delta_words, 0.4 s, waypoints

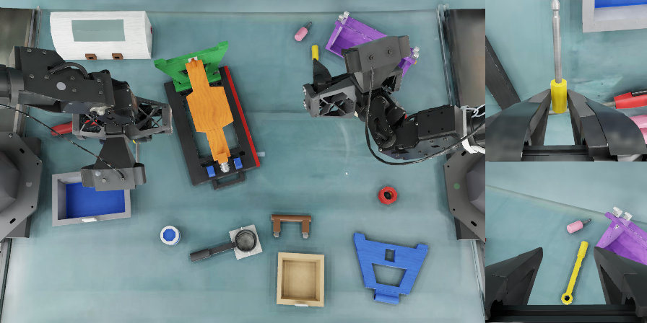R 152 647 352, -29 44 85, 95 1 32, 47. L -188 715 242, -2 100 6, -100 -2 -7, 13. Camera 783, 0 97 26, 100 0 0

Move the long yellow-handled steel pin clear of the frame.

R open 1 L right 29 up 39 near 50 cw 16 tipright 1 close 13
